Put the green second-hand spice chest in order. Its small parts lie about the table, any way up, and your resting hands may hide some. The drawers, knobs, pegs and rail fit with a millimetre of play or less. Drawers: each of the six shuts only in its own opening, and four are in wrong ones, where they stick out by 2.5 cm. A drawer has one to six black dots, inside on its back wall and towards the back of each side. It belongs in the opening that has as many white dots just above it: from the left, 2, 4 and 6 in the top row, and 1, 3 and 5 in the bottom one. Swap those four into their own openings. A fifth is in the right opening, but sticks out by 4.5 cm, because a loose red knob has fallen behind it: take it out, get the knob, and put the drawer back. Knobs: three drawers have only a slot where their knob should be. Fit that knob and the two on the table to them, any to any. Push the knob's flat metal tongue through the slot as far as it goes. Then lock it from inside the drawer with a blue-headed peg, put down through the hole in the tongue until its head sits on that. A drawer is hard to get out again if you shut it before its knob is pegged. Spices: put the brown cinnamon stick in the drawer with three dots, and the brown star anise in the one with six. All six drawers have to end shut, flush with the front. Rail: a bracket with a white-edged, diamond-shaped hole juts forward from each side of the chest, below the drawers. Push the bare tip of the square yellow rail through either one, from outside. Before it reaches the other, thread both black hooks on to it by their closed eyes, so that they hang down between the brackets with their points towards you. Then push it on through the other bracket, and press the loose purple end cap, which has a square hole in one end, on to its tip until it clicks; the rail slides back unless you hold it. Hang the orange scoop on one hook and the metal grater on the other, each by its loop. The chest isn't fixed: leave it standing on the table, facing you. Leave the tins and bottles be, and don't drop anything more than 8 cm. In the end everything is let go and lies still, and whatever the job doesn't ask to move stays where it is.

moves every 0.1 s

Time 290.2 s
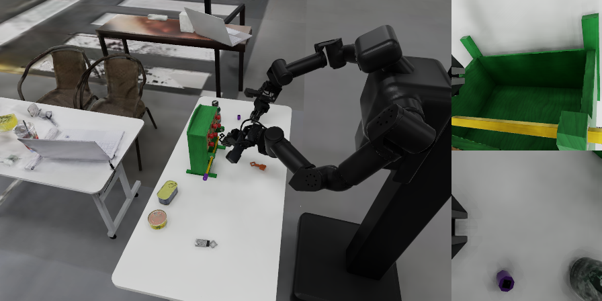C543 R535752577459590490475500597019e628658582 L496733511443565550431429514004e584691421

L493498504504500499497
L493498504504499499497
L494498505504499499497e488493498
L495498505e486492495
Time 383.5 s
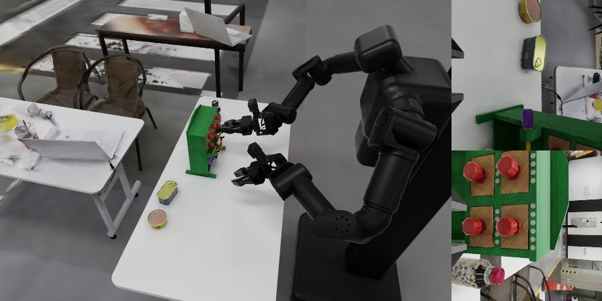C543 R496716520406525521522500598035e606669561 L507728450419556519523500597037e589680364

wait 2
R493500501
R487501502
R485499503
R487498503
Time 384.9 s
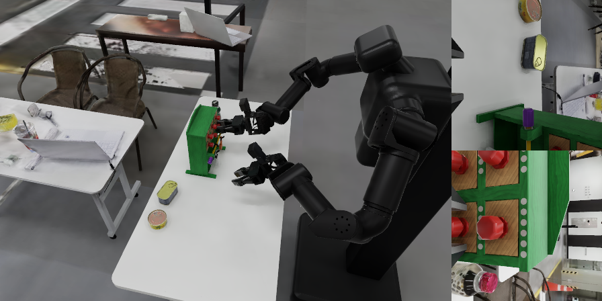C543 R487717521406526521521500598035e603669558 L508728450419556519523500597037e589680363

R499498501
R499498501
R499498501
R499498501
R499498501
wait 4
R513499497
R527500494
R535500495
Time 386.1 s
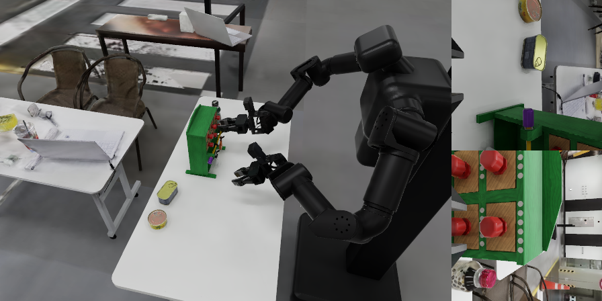C543 R493714521405524521522500598035e605669560 L508728450419556519523500597037e589680363

R536501499
R532498503
R528499503
R524500502
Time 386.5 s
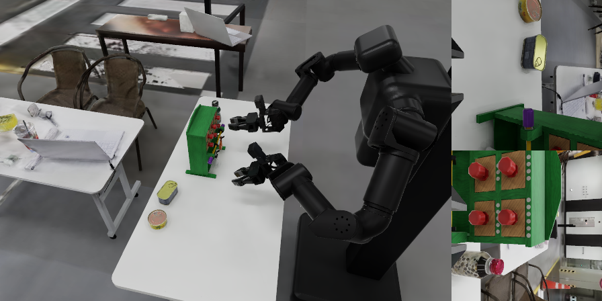C543 R504712522405525521522500598035e611667567 L508728450419556519523500597037e589680363

R515502500
R512502500e510503504
R513501500e510503504
R513502501
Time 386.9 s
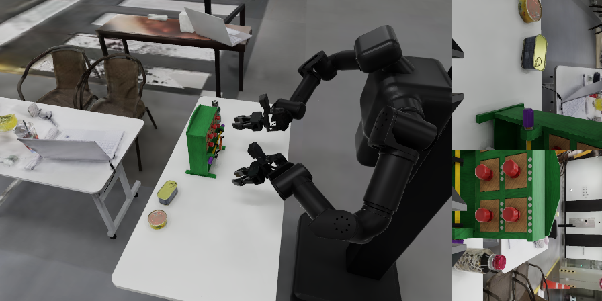C543 R508711522405525521522500598035e614667569 L508728450419556519523500597037e589680363

R511502500
R510502500
R511503500
R511503500
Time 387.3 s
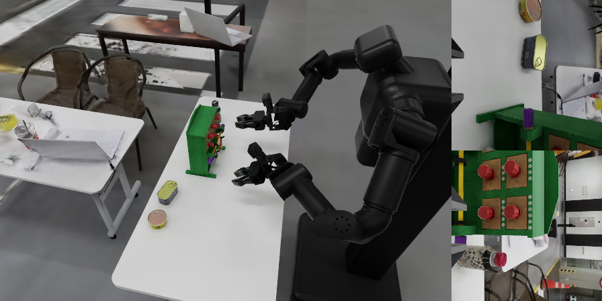C543 R511710522405525521522500598035e616667571 L508728450419556519523500597037e589680363

R509503499
R506503499
R504504499
R503504499
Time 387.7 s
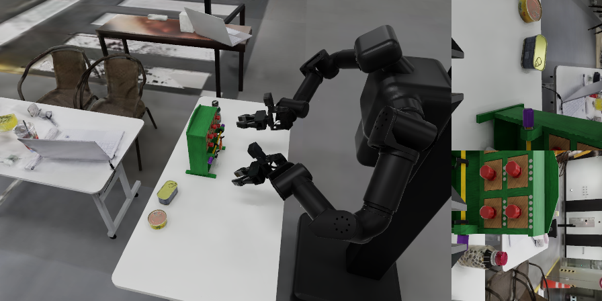C543 R512710522405525521522500598035e617666571 L508728450419556519523500597037e589680363

R503504499
R503504499
R502503499
R501502500
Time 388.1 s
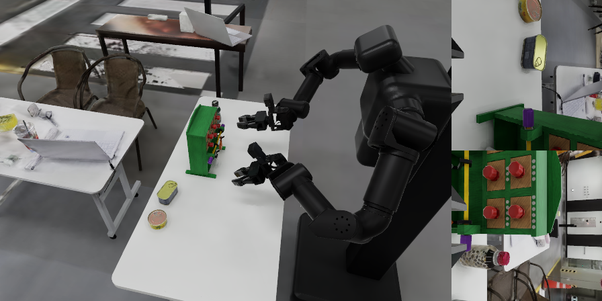C543 R513711522406525521522500598035e617667571 L508728450419556519523500597037e589680363

hold
hold
hold
hold
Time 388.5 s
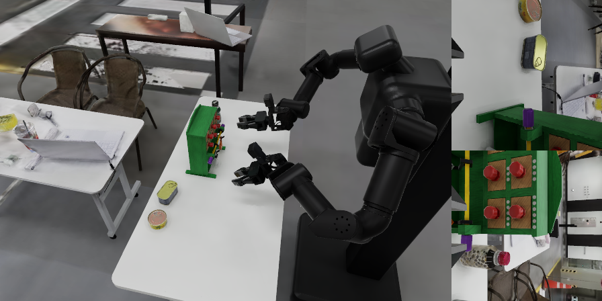C543 R513711522406525521522500598035e617667571 L508728450419556519523500597037e589680363

hold
hold
hold
hold
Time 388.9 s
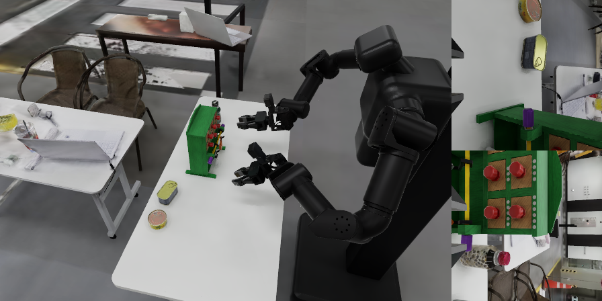C543 R513711522406525521522500598035e617667571 L508728450419556519523500597037e589680363

hold
hold
hold
hold
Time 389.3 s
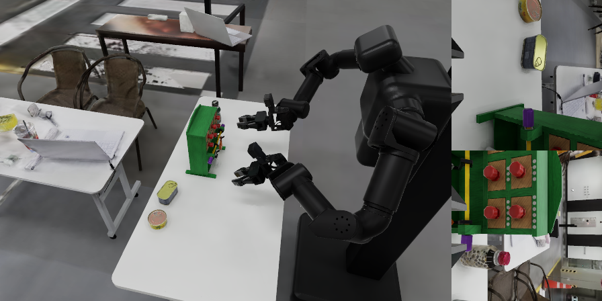C543 R513711522406525521522500598035e617667571 L508728450419556519523500597037e589680363

done
